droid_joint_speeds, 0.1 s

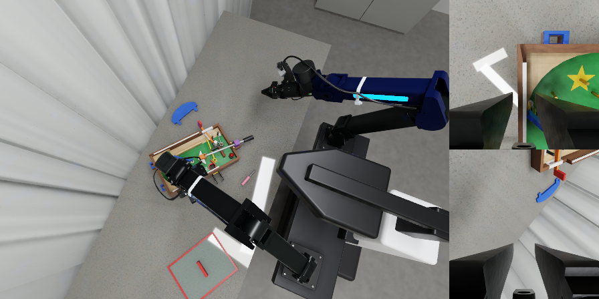R joints -11 63 30 -5 -6 45, 327 -284 218, 77 1 -64, 51 59 62, 28. L joints -14 141 117 -59 -11 114, 493 166 106, 13 16 -98, 80 -60 1, 26. Camera 303 190 962, 11 -26 -96, -92 -39 0

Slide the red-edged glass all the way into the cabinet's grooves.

[0.00, 0.00, 0.00, 0.00, 0.00, 0.00, 0.67, 0.00, 0.02, 0.01, 0.00, 0.00, 0.00, 0.71]
